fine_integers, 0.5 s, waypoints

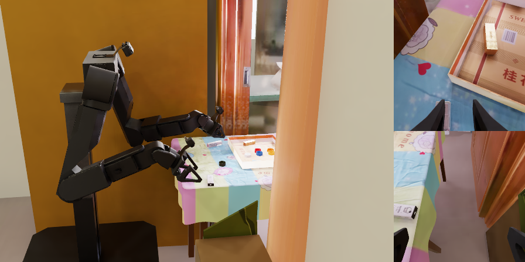R 332 -265 102, 83 1 -56, 1 -100 0, 99. L 513 227 59, 71 30 -64, 40 -92 1, 28. Camera 150 -1693 791, 12 93 -34, 99 -13 0
33166,-26477,10154,-27701,-188,-14699,9942,51314,22669,5931,-26428,-5584,-12463,2820

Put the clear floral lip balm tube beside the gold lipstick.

33174,-26456,10141,-27694,-201,-14700,9942,47218,23108,4358,-26576,-5689,-12010,2906
